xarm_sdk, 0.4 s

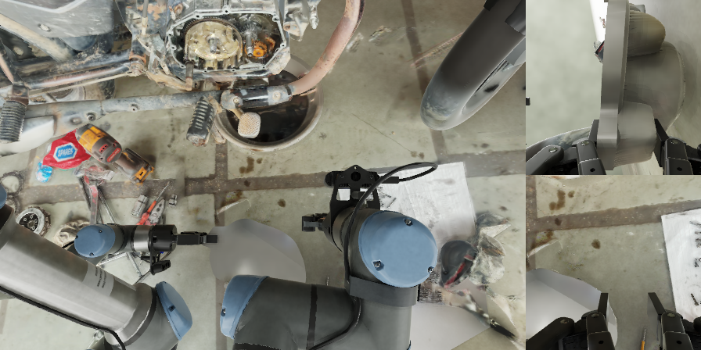R 395 -224 301, 22 19 -96, 20 -97 -14, 36. L 316 58 90, 20 -97 -12, 13 15 -98, 44. Camera 290 -176 944, 26 16 -95, 21 -97 -10
right.set_servo_cartesian([395.2, -223.8, 301.1, -171.5, -14.4, 9.7])
right.set_gripper_position(350)
left.set_servo_cartesian([316.2, 57.7, 90.1, -97.1, 8.9, -169.4])
left.set_gripper_position(430)

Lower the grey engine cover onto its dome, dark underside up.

right.set_servo_cartesian([395.3, -223.8, 301.2, -171.5, -14.4, 9.7])
right.set_gripper_position(344)
left.set_servo_cartesian([314.7, 64.0, 90.6, -97.4, 8.8, -169.5])
left.set_gripper_position(747)
